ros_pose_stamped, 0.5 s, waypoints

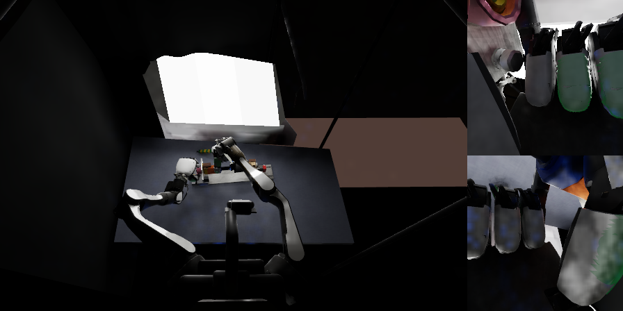R 509 99 94, -52 45 -73, -83 -6 55, 42, tips 29 107 71, 31 39 76, 19 75 5, 35 73 -7, 50 72 -24. L 497 202 88, 34 -77 -55, 90 10 41, 34, tips 39 -108 66, 38 -48 69, 19 -76 8, 34 -74 -5, 46 -74 -24. Camera -182 24 1294, 54 -1 -84, 0 -100 1
right_pose: {position: {x: 0.5086, y: 0.0989, z: 0.0943}, orientation: {x: 0.629, y: -0.685, z: -0.365, w: 0.042}}
right_gripper: {position: 0.0418}
right_thumb: {thumb_x: 0.0286, thumb_y: 0.1072, thumb_z: 0.0712}
right_index: {index_x: 0.0314, index_y: 0.0394, index_z: 0.0761}
right_middle: {middle_x: 0.0192, middle_y: 0.0753, middle_z: 0.0049}
right_ring: {ring_x: 0.0352, ring_y: 0.0730, ring_z: -0.0073}
right_little: {little_x: 0.0497, little_y: 0.0721, little_z: -0.0240}
left_pose: {position: {x: 0.4974, y: 0.2024, z: 0.0880}, orientation: {x: 0.653, y: 0.589, z: -0.149, w: 0.453}}
left_gripper: {position: 0.0343}
left_thumb: {thumb_x: 0.0388, thumb_y: -0.1081, thumb_z: 0.0661}
left_index: {index_x: 0.0382, index_y: -0.0480, index_z: 0.0695}
left_middle: {middle_x: 0.0191, middle_y: -0.0759, middle_z: 0.0080}
left_ring: {ring_x: 0.0341, ring_y: -0.0735, ring_z: -0.0054}
left_little: {little_x: 0.0459, little_y: -0.0738, little_z: -0.0240}

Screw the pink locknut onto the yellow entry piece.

right_pose: {position: {x: 0.5085, y: 0.0985, z: 0.0942}, orientation: {x: 0.629, y: -0.685, z: -0.365, w: 0.042}}
right_gripper: {position: 0.0298}
right_thumb: {thumb_x: 0.0286, thumb_y: 0.1078, thumb_z: 0.0713}
right_ring: {ring_x: 0.0353, ring_y: 0.0730, ring_z: -0.0072}
left_pose: {position: {x: 0.4967, y: 0.2014, z: 0.0878}, orientation: {x: 0.654, y: 0.588, z: -0.149, w: 0.452}}
left_gripper: {position: 0.0496}
left_thumb: {thumb_x: 0.0387, thumb_y: -0.1098, thumb_z: 0.0663}
left_index: {index_x: 0.0383, index_y: -0.0465, index_z: 0.0698}
left_little: {little_x: 0.0458, little_y: -0.0737, little_z: -0.0241}
